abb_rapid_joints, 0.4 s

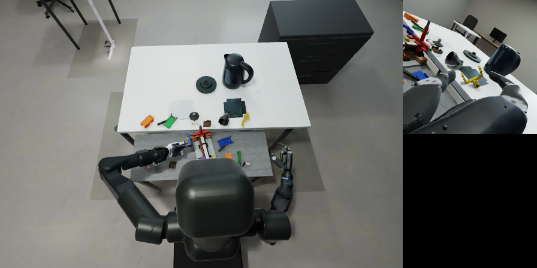R joints 9 -13 -33 -16 9 -10 14, 355 -360 156, 75 66 -2, 57 -64 51, 45, tips -1 94 168, -4 160 182, -10 98 117, -31 99 119, -48 100 120. L joints -63 52 -91 -10 -115 10 32, 426 102 48, 5 -99 -9, 57 10 -81, 30, tips -7 110 158, -6 166 167, 8 110 110, 33 113 109, 41 114 111. Camera 40 24 1092, 40 1 -92, -2 -100 -2
T_ROB_R: MoveAbsJ [8.9,-13.4,-33.3,-16.1,8.8,-9.6,13.7], vmax, fine, tool0;
T_ROB_R: g_MoveTo 45.4;
T_ROB_R: Set_thumb [-0.6,94.4,168.5];
T_ROB_R: Set_index [-4.0,159.9,182.0];
T_ROB_R: Set_middle [-9.6,97.7,117.0];
T_ROB_R: Set_ring [-30.6,98.9,118.9];
T_ROB_R: Set_little [-47.8,100.4,120.4];
T_ROB_L: MoveAbsJ [-63.0,51.7,-90.6,-10.4,-115.3,10.3,31.7], vmax, fine, tool0;
T_ROB_L: g_MoveTo 30.2;
T_ROB_L: Set_thumb [-7.3,110.2,158.1];
T_ROB_L: Set_index [-6.4,165.7,167.3];
T_ROB_L: Set_middle [7.8,109.5,109.6];
T_ROB_L: Set_ring [32.7,112.7,109.3];
T_ROB_L: Set_little [41.3,114.3,110.9];

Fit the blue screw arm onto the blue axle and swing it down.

T_ROB_R: g_MoveTo 50.1;
T_ROB_R: Set_thumb [-0.6,94.7,168.4];
T_ROB_R: Set_index [-3.9,159.3,182.0];
T_ROB_L: MoveAbsJ [-65.2,50.5,-93.2,-9.6,-116.8,8.6,31.5], vmax, fine, tool0;
T_ROB_L: g_MoveTo 0.0;
T_ROB_L: Set_thumb [-7.3,110.0,158.2];
T_ROB_L: Set_index [-6.4,165.5,167.3];
